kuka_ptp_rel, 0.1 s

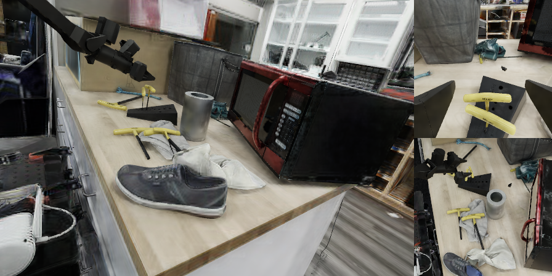R joints 28 126 94 11 21 9, 583 242 167, 94 9 -33, 9 -100 -3, 86. Camera 247 -587 306, 60 71 -37, 80 -57 19

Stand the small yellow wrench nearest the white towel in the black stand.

PTP_REL {A1 -0.25, A2 -2.67, A3 -2.88, A4 0.09, A5 -1.34, A6 -0.52}
